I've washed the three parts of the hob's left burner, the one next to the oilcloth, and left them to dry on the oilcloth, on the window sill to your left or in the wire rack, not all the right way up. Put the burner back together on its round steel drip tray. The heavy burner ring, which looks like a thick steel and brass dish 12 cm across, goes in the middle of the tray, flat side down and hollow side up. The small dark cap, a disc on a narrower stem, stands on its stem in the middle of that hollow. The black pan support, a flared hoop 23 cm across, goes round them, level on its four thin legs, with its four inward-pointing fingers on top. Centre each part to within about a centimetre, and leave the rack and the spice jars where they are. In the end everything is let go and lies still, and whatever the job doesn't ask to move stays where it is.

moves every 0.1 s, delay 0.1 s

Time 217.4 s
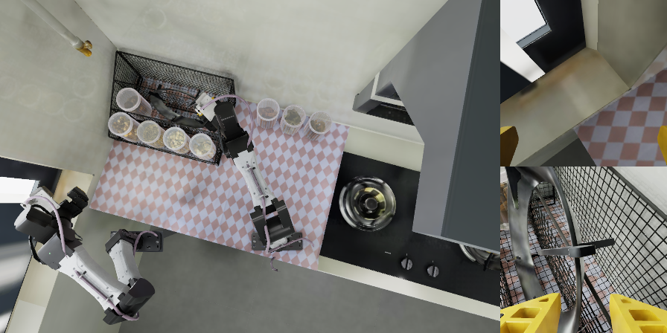C583 R455732335441548565568485572032 L338730252450571549575507565094

R493501509
R495498507
R495498507
R494499507
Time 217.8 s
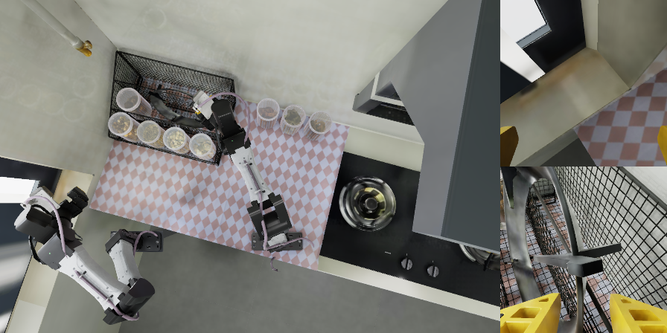C583 R453734337441549565567485572032 L338730252450571549575507565094

R494500507
R494501507
R496499505
R498497504
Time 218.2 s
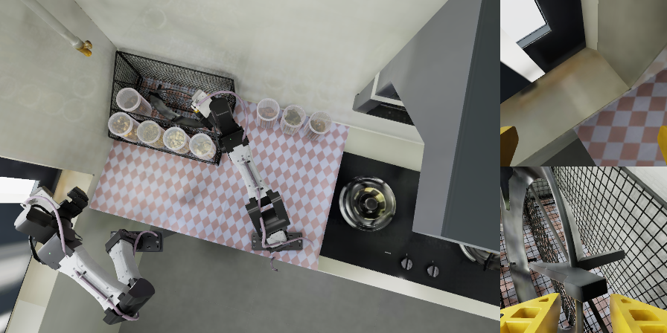C583 R451735338441549565567485572032 L338730252450571549575507565094

R499495502
R499495502
R499496502
R499495502
R499496502
R499496502
R499495502
R499496502
R499496502
R499495502
R499496502
R499496502502500501468
R499496502502500501468
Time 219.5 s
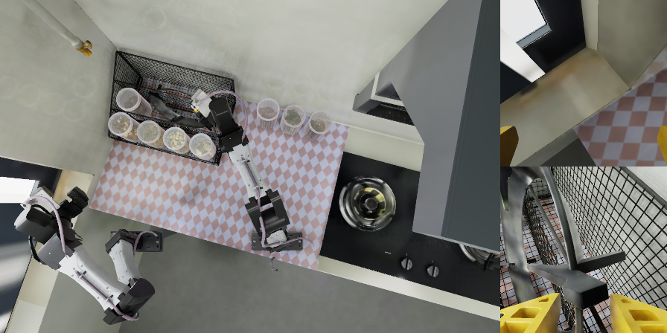C583 R451735339441549565567485572022 L338730252450571549575507565094

R499496502501500501489
R505500504502502498500
R505500504502502498500
R505500504502502498500
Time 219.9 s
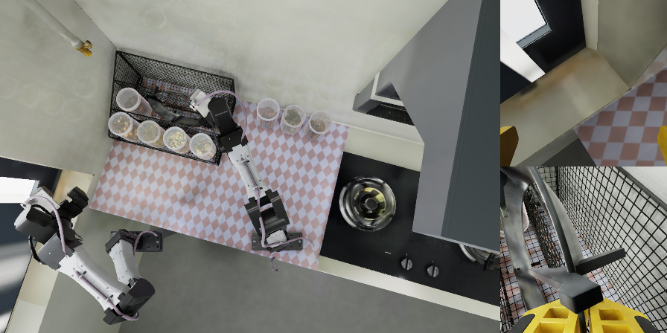C583 R449734338439547564567487573003 L338730252450571549575507565094

R505500504502502498498
R505500504502502498498
R505500504502502498498
R505500504502502498498
R505500504502502498498
R505500504502502498498
R504500504502502498498
R504500503502501498498
R503500503502501498498
R503500503502501498498
R502500502502501498498
R502500502502501498498
R503500503502501498498
R503500503502501498498
R503500503502501498498
R503500502502501498498
R503500502502501498498
R502500502
R502500502
R499492500500504504498
R497483499498508510498
R498484499498508510498
R499484499499505509498
R499484498500503508498
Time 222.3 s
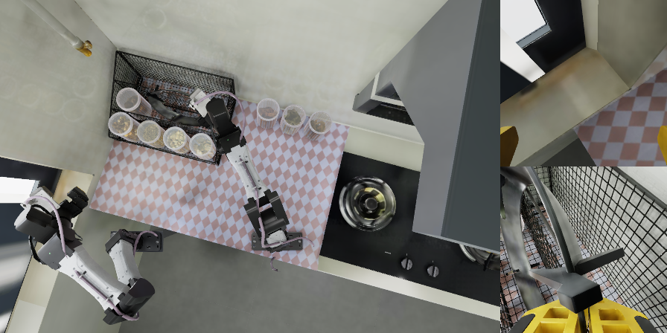C583 R449734339442548566571489570003 L338730252450571549575507565094

R498483497500501508498
R497483497500501508498
R497483496500500507498
R497483496501500507498
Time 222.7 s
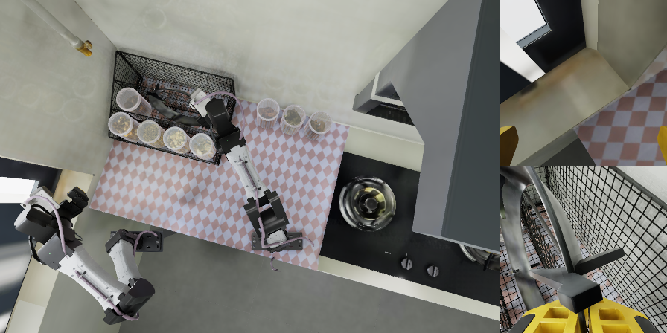C583 R450734339443547567572490568003 L338730252450571549575507565094

R497482496501500507498
R497483496501500507498
R498483497501500507498
R498483497500500507498
R497482496501500507498
R497482496501500507498
R497482496501500507498
R498483497501500507498
R498483497501500507498
R497483496500500507498
R497482496501500507498
R497482496501500507498
R498482497501500507498
R498483497501500507498
R497483496501500507498
R497483496500500507498
R498483496501500507498
R498482497501500507498
R497483496500500507498
R497482496501500507498
R497482496501500507498
R498482496501500507498
R498482497501500507498
R498482496501500507498
R497482496501500507498
R497482496501500507498
R497482496501500507498
R498482497501500507498
R498482497501500507498
R498483496501500507498
R497482496501499507498
R497483496501499506498
R497460492502499509498
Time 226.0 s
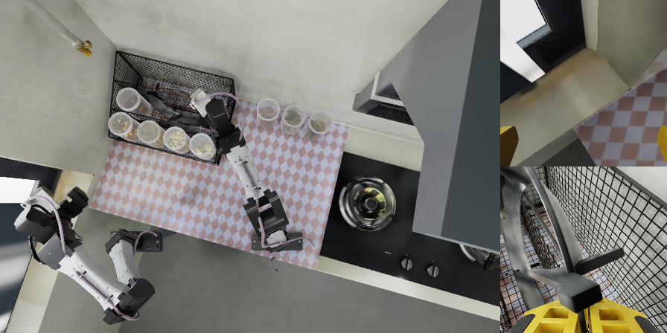C583 R450734339443547568573490568003 L338730252450571549575507565094

R498437488504499511498
R499414486506500513498
R497415487507499513498
R494418491510498515498
R493424492510497515498
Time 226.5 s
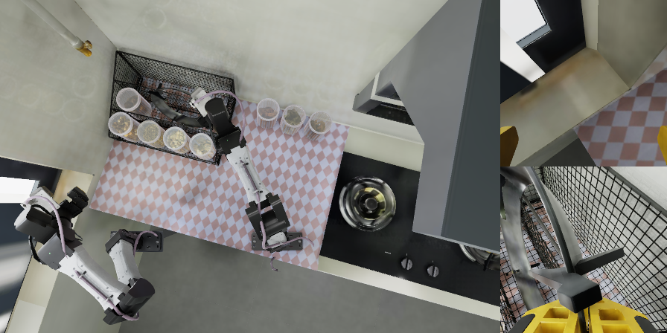C583 R452730338447550568575490566003 L338730252450571549575507565094

R493408487510497516498
R493411487509497516498
R492414487510496517498
R492423486509496517498
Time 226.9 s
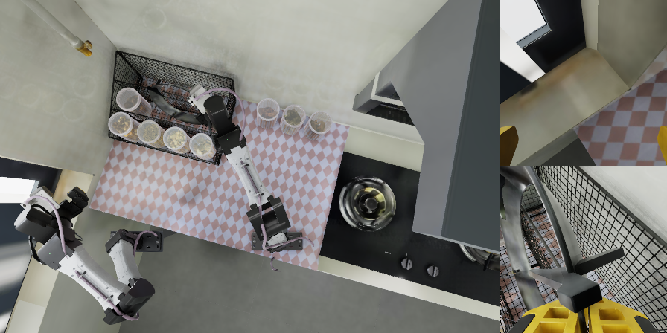C583 R452724339447548570575489565003 L338730252450571549575507565094

R492419485507495515498
R491423486507495515498
R490425487508495516498
R490421486507495515498
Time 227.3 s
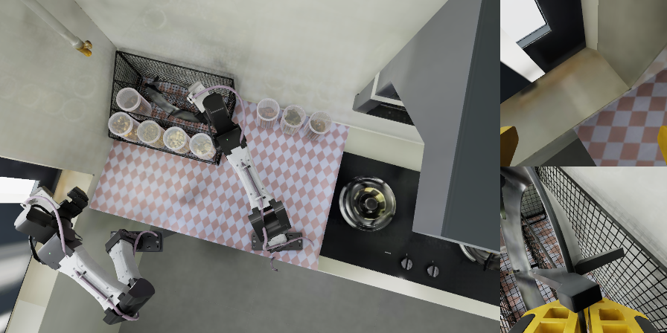C583 R452720338447548570576489564003 L338730252450571549575507565094

R491426485506495515498
R490428487507495516498
R489430488506495515498
R489430488503495513498
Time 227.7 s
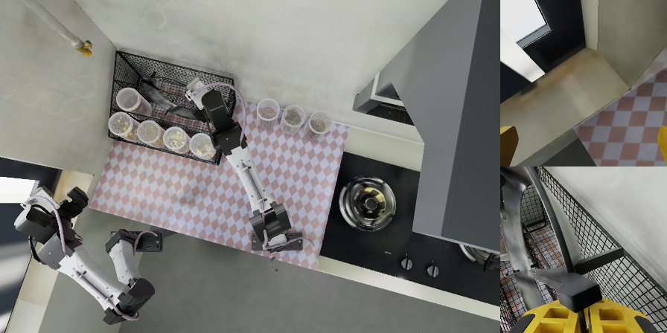C583 R452714338448548570576489564003 L338730252450571549575507565094

R488422489503495513498
R487422491503495514498
R497421481499499516498
R508418471496503518498
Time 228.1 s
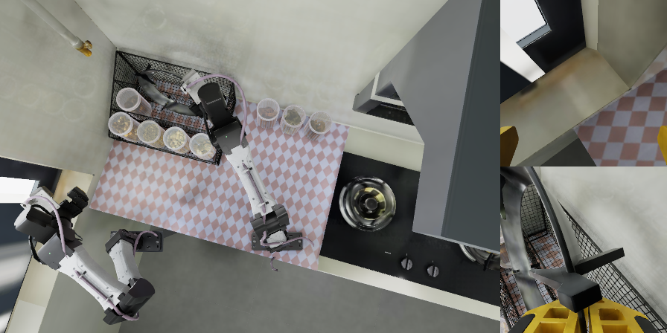C583 R453701338448548570576489564003 L338730252450571549575507565094

R506430474498503518498
R510440473499506521498
R517455468495509522498
R518461465494508520498
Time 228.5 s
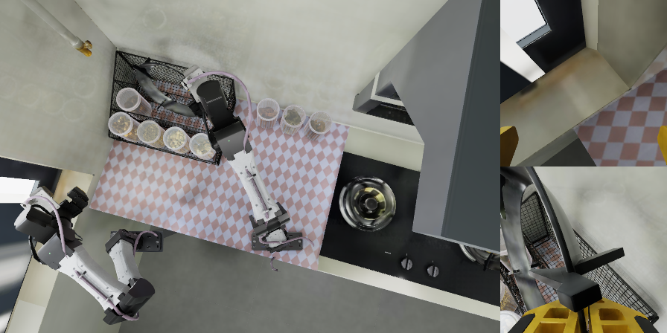C583 R456692334451550572581496558003 L338730252450571549575507565094

R524458458494510522498
R530456456495513525498
R524458462497510522498
R525461463496512523498
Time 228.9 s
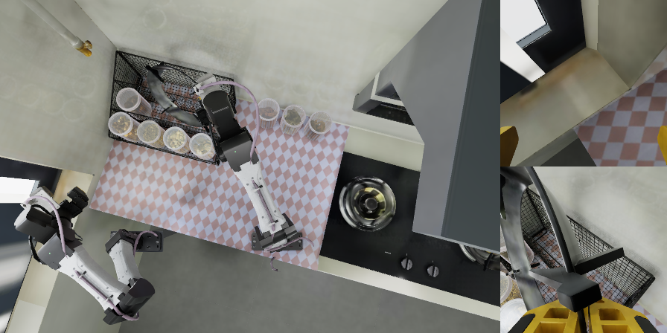C583 R464691327457553573588507547003 L338730252450571549575507565094

R526468462494514524498
R521474465494511522498
R524474465495513523498
R526474463495515524498
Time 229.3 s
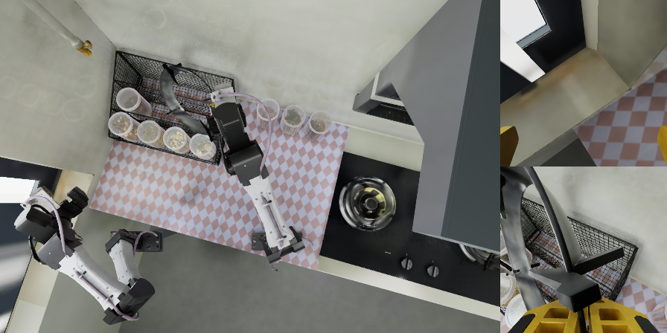C583 R473691320464555575593517532003 L338730252450571549575507565094

R520474467497512522498
R523474466498514523498
R525477464498515524498
R522479467498513522498
